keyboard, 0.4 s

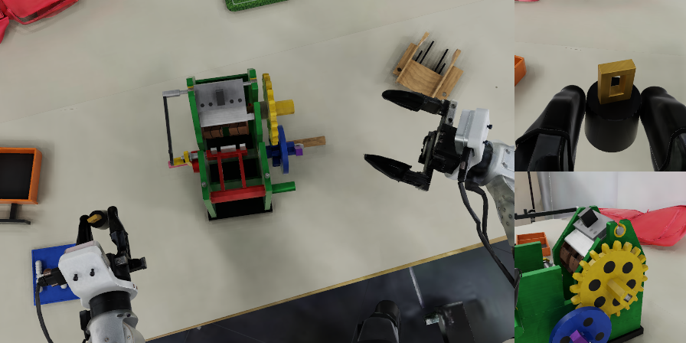R 153 628 217, -95 -11 31, 31 1 95, 81. L -208 701 116, -26 24 93, 96 -6 29, 24. Camera 835, 0 97 25, 100 0 0

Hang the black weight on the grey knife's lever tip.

L> d46 r13 w21 k2 e11 x24
